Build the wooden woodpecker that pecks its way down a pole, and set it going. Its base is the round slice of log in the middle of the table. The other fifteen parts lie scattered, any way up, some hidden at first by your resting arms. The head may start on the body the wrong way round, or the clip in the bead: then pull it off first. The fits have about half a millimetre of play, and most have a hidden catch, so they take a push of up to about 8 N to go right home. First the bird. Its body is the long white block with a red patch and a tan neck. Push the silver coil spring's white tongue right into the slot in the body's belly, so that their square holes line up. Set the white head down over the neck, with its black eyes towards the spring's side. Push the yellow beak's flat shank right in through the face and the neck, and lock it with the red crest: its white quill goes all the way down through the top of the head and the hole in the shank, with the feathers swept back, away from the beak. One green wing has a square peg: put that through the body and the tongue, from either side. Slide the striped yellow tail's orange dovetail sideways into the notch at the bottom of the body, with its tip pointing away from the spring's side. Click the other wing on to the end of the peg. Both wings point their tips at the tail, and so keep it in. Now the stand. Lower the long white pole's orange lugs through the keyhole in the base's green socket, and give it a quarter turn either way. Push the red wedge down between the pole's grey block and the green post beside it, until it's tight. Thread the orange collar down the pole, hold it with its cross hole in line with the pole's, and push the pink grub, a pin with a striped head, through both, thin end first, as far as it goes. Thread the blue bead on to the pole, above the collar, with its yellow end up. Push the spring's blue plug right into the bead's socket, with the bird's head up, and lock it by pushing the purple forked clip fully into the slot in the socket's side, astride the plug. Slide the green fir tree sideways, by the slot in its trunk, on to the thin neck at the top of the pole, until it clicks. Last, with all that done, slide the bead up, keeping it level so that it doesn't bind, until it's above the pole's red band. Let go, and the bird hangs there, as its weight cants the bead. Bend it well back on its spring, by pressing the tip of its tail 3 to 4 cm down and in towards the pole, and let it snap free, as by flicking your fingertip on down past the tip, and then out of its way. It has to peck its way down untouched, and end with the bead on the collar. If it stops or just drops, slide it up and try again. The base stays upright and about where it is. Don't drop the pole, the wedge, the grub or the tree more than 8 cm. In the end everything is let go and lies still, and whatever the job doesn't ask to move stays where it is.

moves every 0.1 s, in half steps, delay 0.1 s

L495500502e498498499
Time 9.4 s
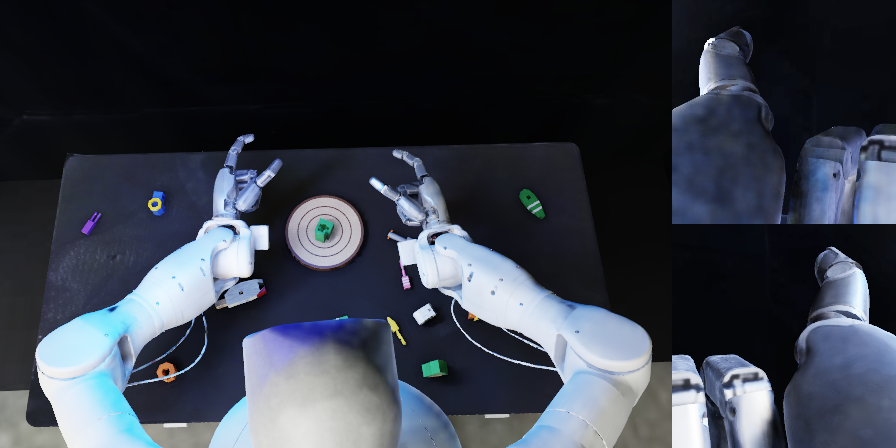C569 R521766378412499548460448425096e598724282 L465763386576489564446545572096e405728279

L482504505497504503500e492490498
L463508509491508505500e481480498
L441510513488510508500e476472495
L424512511483514512500e468464492
L406514508480514515500e464458488
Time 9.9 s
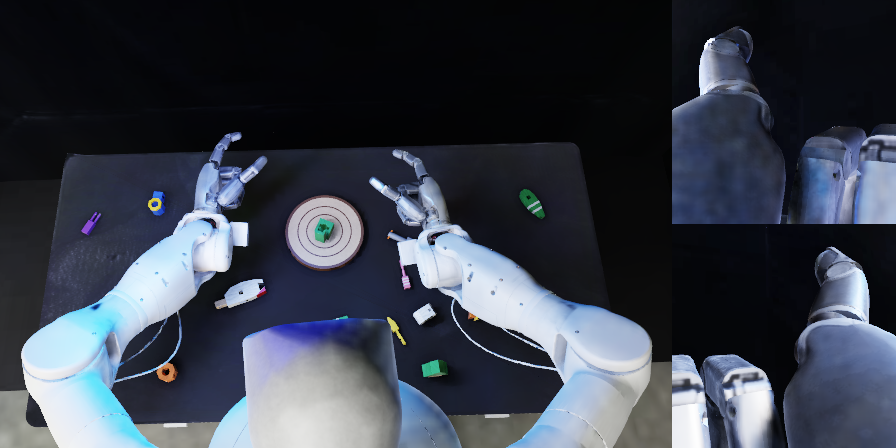C569 R521766378412499548460448425096e598724282 L456765388581498559449548572096e401723278

L385516500475514517500e462456482
L369518488469514519500e460452477
L356518473466510522500e460452473
L346516456463508523500e460452466
L340514437459508523500e462456463
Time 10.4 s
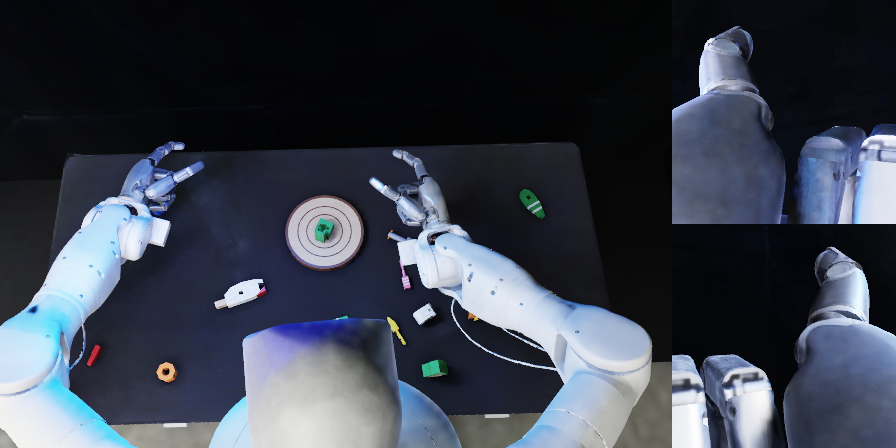C569 R521766378412499548460448425096e598724282 L422770384585528544449558563096e391711272

L338512421457504522500e466460460
L342508408459502518500e469464457
L353506397459500517500e474470457
L370504394461498513500e477476459
L390500399465498510500e482482463
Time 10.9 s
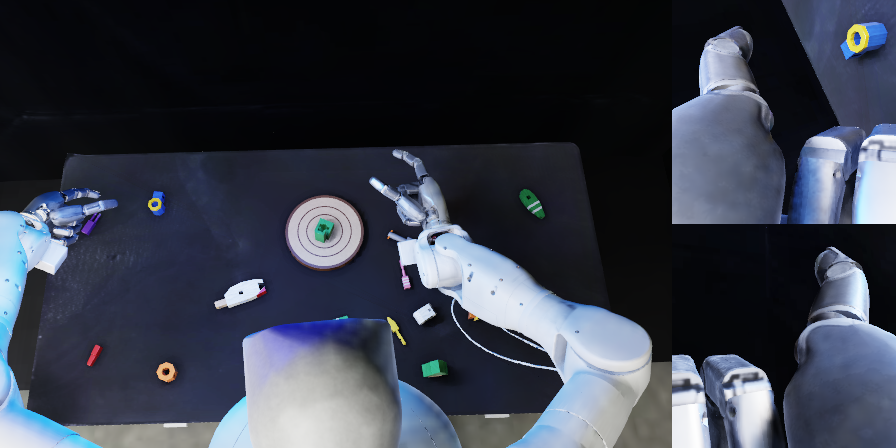C569 R521766378412499548460448425096e598724282 L380773360579557524439569539096e382701262

L415500412472498509500e486486469
L441498433480498506500e490490478
L466498460488500503500e495494487
L487500485e499498497
hold
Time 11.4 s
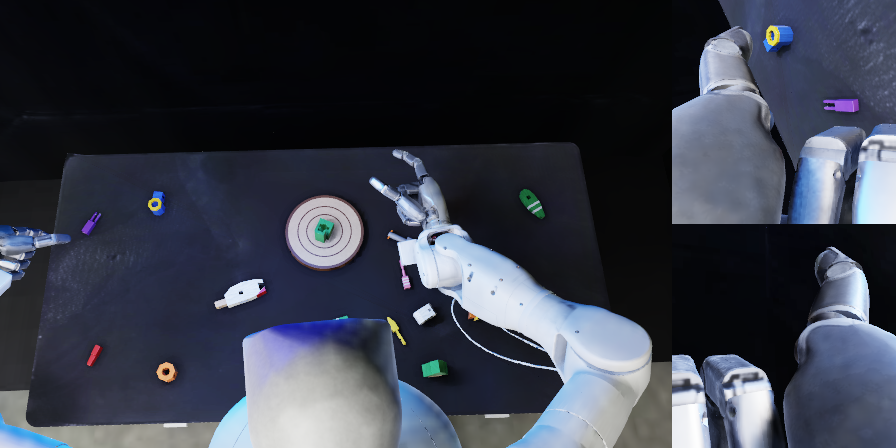C569 R521766378412499548460448425096e598724282 L363773342575565512434572524096e379698255

hold
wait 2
R502500501498498499500e502498501
R506504501495494497500e505488503
R516506503492488494500e509478504
R526508505487482490500e514468504
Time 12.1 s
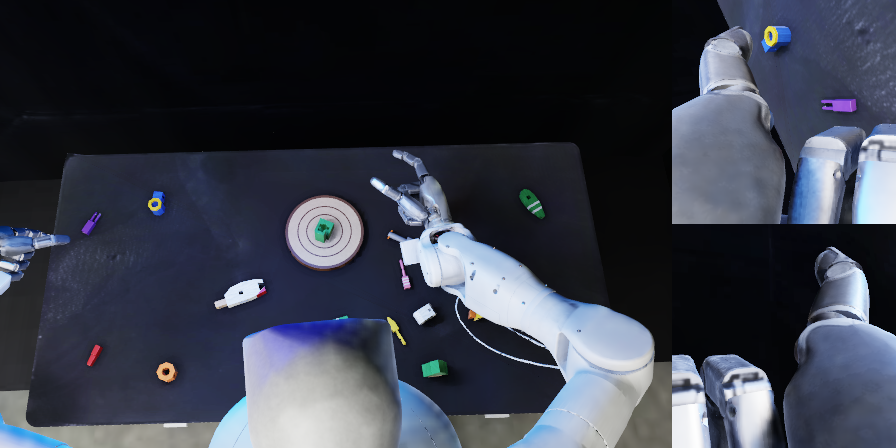C569 R522767378410501544462446425096e599721282 L363773342575565512434572524096e379698255

R536512503484480486500e516460503
R549514498479478484500e520454500
R565516492474476479500e523448497
R582514485471476476500e523446493
R595512475468476474500e526446488
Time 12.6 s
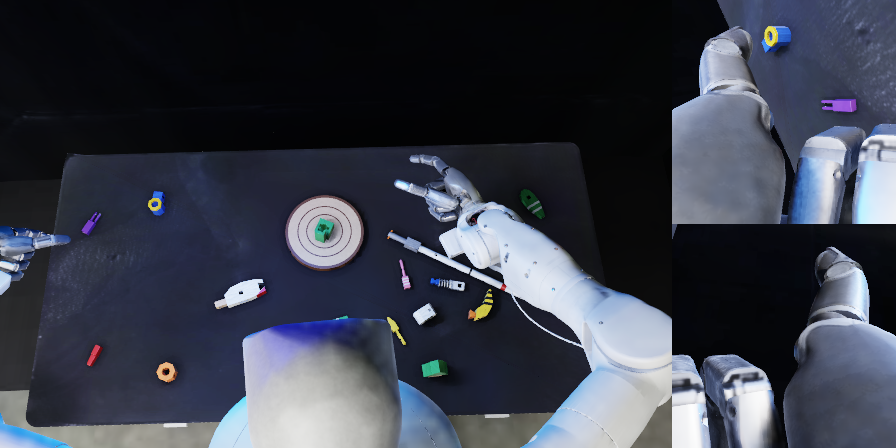C569 R535771377405522522468437429096e604710282 L363773342575565512434572524096e379698255

R608510466467480472500e525446485
R619504458467482472500e524448480
R623500448467484472500e523454478
R621496443467486472500e520460476
R615492441467488476500e517466477
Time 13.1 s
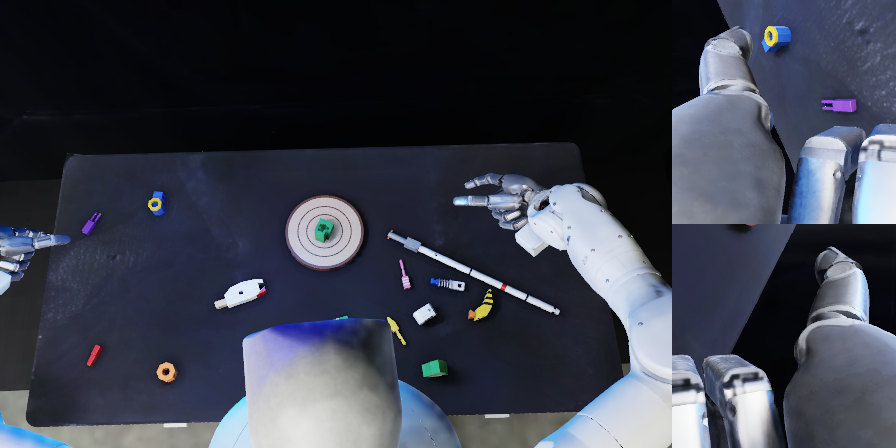C569 R566773365413549494462426445096e610697277 L363773342575565512434572524096e379698255

R602490441472492480500e514472478
R583488448477494483500e514478480
R562490460484494486500e509486484
R537494477491496491500e506492492
R515498491e502496496
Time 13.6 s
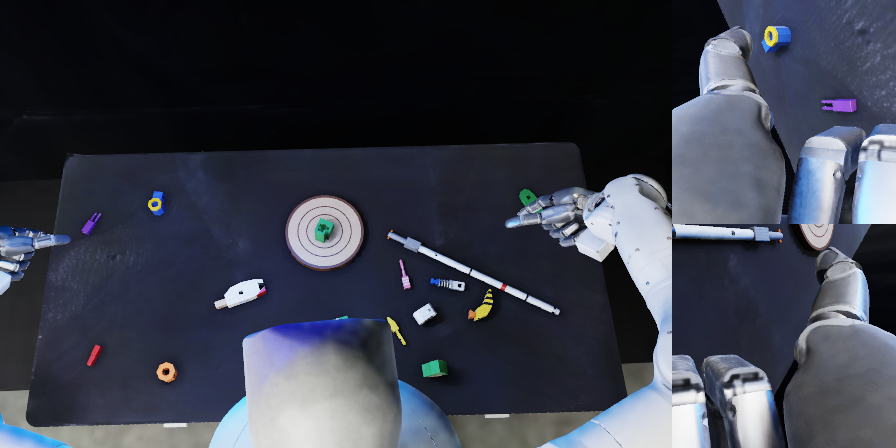C569 R588770352423559476453422458096e614690272 L363773342575565512434572524096e379698255

R503500497
hold
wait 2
L508502506e501500503
L533510519500506504500e505498513
L565520536498512508500e512496527
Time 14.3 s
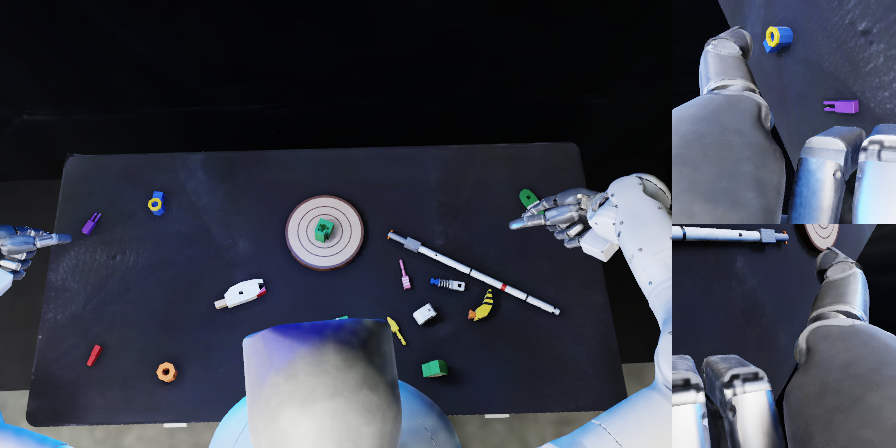C569 R589770351424560475452422459096e614690272 L365774343575565511434571524096e380698257

L596526551499518511500e518496541
L622532556500524515500e525492551
L645536553500528520500e533486562
L664538546501530522500e540482567
L672536533504534524500e548478568
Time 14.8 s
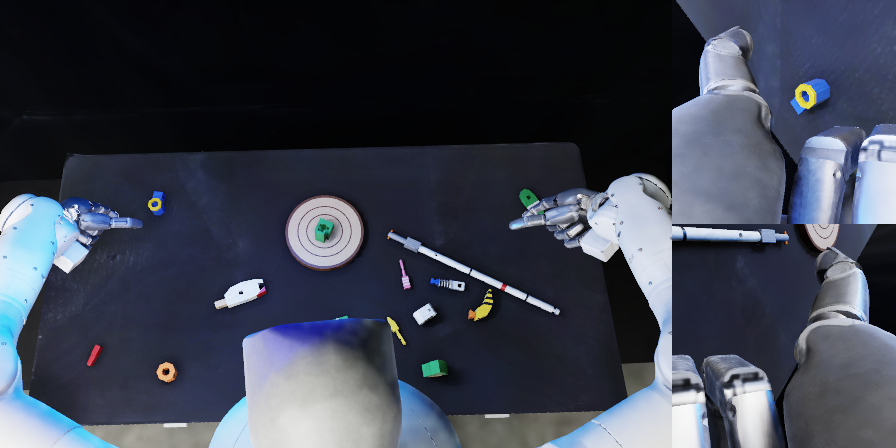C569 R589770351424560475452422459096e614690272 L397782357566575497431562538096e387695269

L675534512508538526500e557470568
L668532494511538529500e564464567
L654530476513538530500e571462561
L634526458513538528500e576458555
L609522444515536529500e579454547
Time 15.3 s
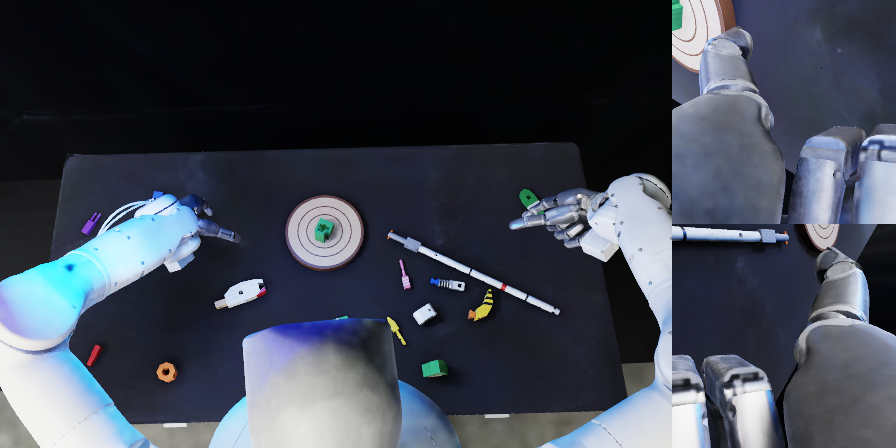C569 R589770351424560475452422459096e614690272 L441792355541590485436540566096e403687286

L584518437516534527500e583454540
L557514434517532525500e582456531
L534508436515528525500e580458523
L516502441514524522500e575462515
L502496448513522519500e567466509
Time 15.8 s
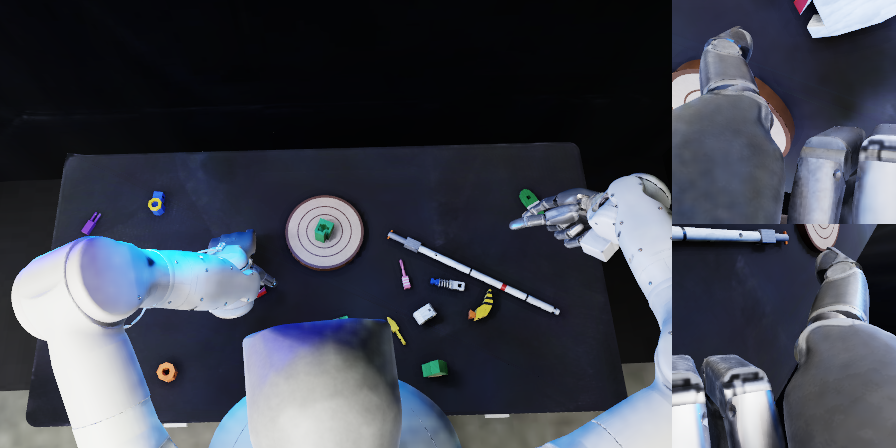C569 R589770351424560475452422459096e614690272 L458796338514599491452515587096e424675295

L491492456512518517500e557472504
L488490468509514513500e546478501
L490492478507510510500e533484500
L494494489505504504500e520492500
L497498497e509498500
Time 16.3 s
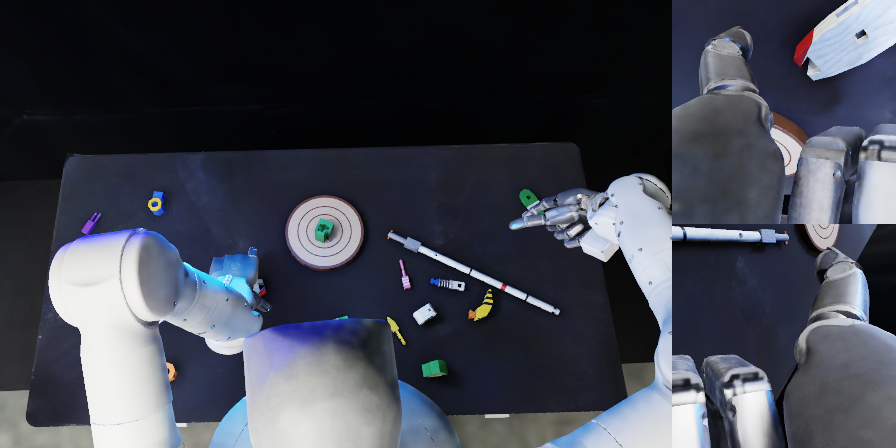C569 R589770351424560475452422459096e614690272 L456794329501600499463501593096e437669296

hold
hold
hold
hold
L500488500500500500471
L501476498500500500471
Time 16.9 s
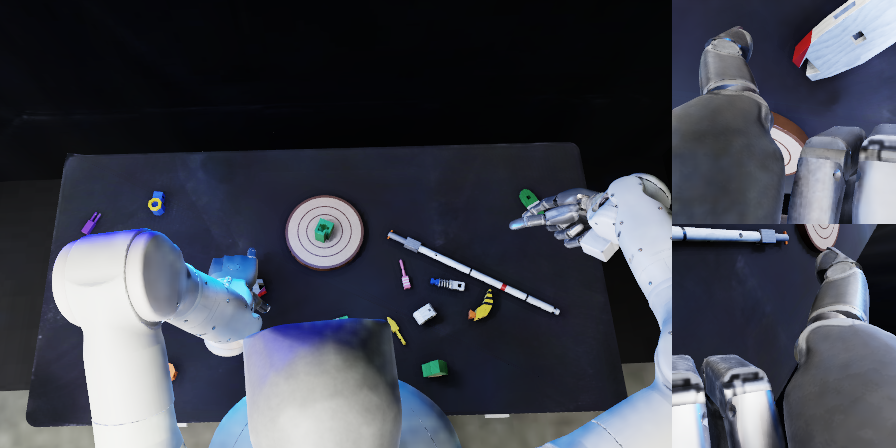C569 R589770351424560475452422459096e614690272 L456793328501600499464501593087e438668296

L500474500500500500492
L500490500e520486496
L500504500e525498503
L502506501
L500506500
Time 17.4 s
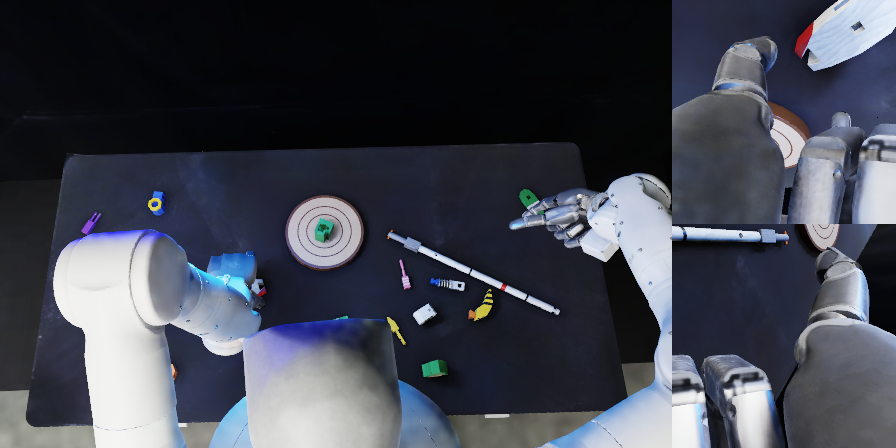C569 R589770351424560475452422459096e614690272 L456790328501600499464501593066e440665295

L500506500
L500508500
L500508500
L500506500
L500506500
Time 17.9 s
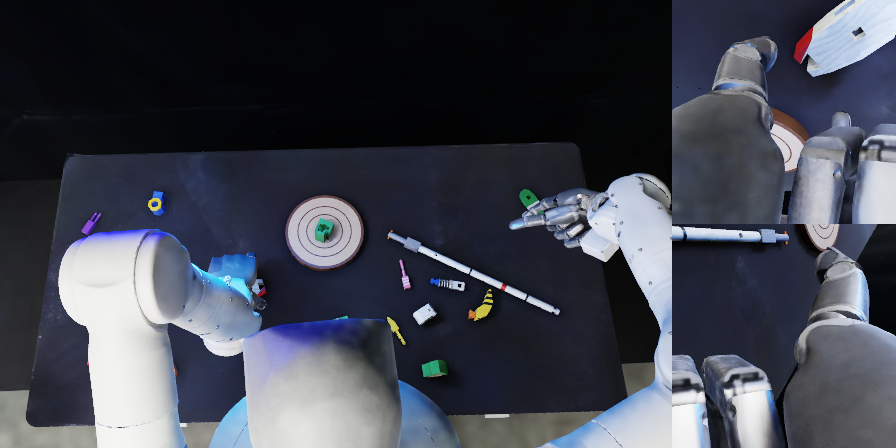C569 R589770351424560475452422459096e614690272 L456792328501600499463501593066e441666296

L500508500e514506504
L500508500e514506504
L502504501
hold
hold
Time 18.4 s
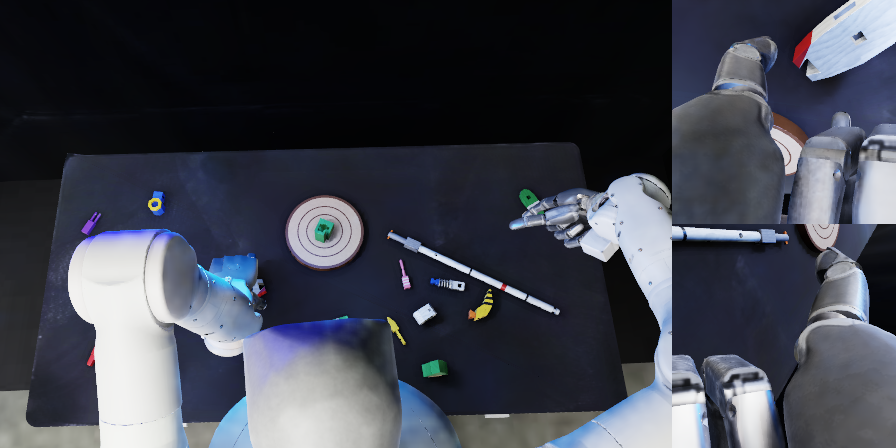C569 R589770351424560475452422459096e614690272 L456794328501600499464501593066e442668296

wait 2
L496510500500500500485
L493516501500500500485
L492516503500502500495
L494516504
L495514502
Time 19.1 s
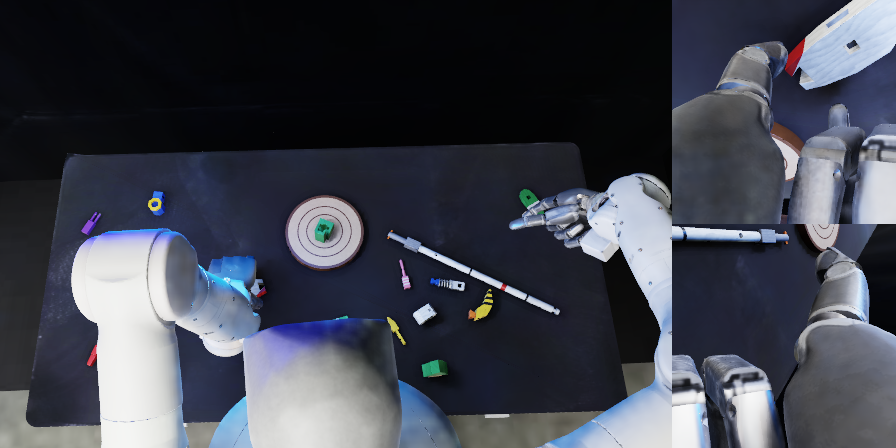C569 R589770351424560475452422459096e614690272 L455797329501600499464501593052e442670297

L495512502
L495512502
L496510500
L496508500
L495508502
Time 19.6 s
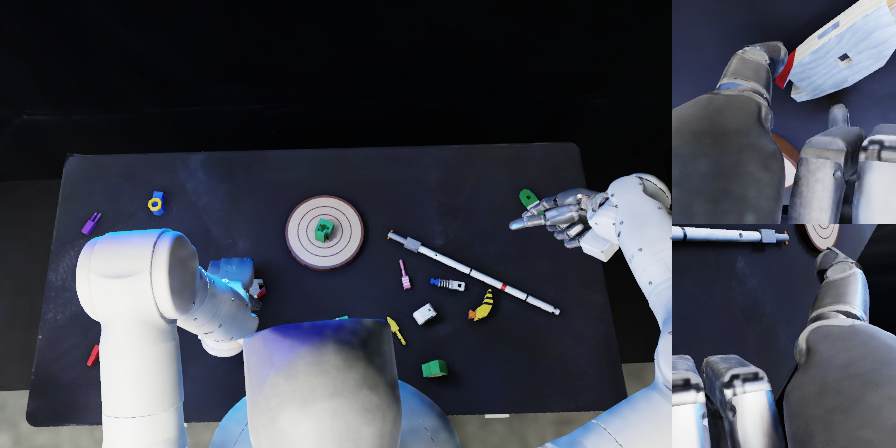C569 R589770351424560475452422459096e614690272 L453800329501600499464501593052e442673298

L497508503
L499508502
L500506500
L500506500
L500506500
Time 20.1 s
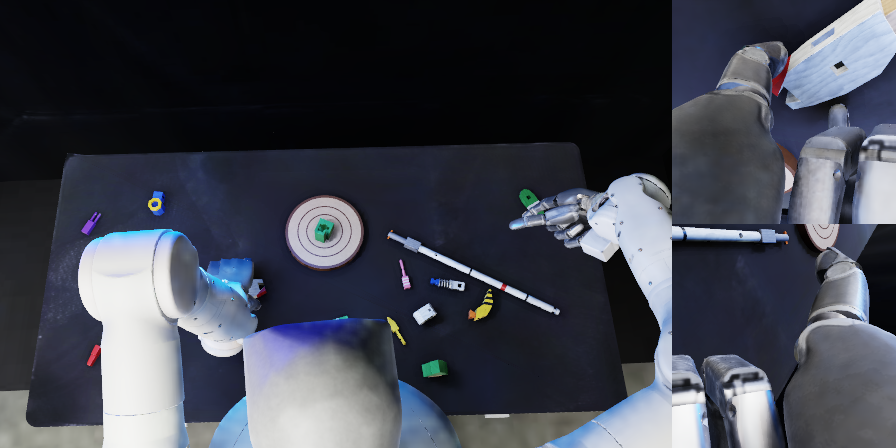C569 R589770351424560475452422459096e614690272 L453802329501600499464501593052e442675299

L500506500
L500508500
L500506500
L500506500
L500506500
